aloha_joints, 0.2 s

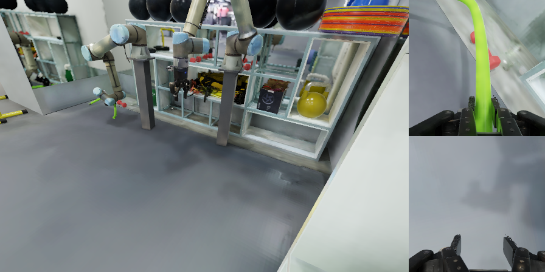R joints 231 -57 126 -159 -90 256, -450 -169 528, 0 0 -100, 90 -43 0, 59. L joints 169 23 76 -213 227 -161, 140 850 113, 73 16 -66, 58 -66 47, 23. Camera -1374 -565 890, 83 22 -52, 29 -96 6
[2.957, 0.397, 1.320, -3.714, 3.955, -2.816, 0.26, 4.024, -1.002, 2.194, -2.780, -1.572, 4.475, 0.68]

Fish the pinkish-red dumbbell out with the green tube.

[2.896, 0.441, 1.272, -3.794, 4.186, -2.870, 0.00, 4.024, -1.002, 2.194, -2.780, -1.572, 4.475, 0.68]
